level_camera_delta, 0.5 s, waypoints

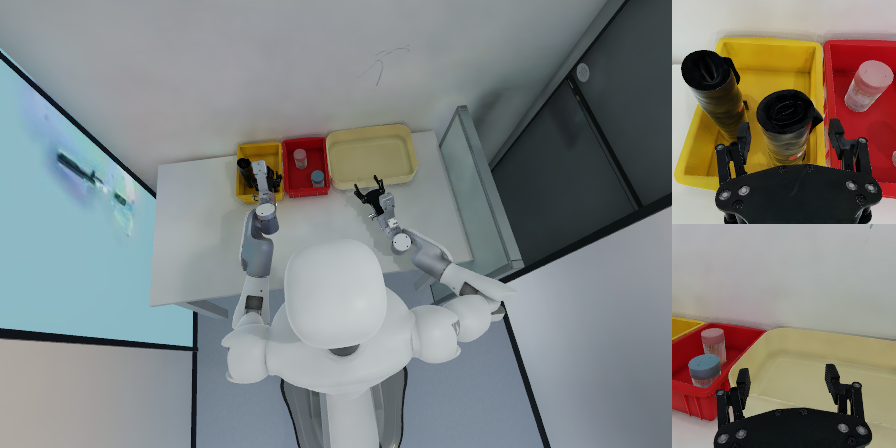R 96 1085 596, -42 -5 90, 90 -7 42, 70. L -270 1090 630, -17 46 87, 98 0 20, 70. Camera 1242, -1 93 38, 100 1 0

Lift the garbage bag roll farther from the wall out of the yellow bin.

R500500500 L497510516500500500500
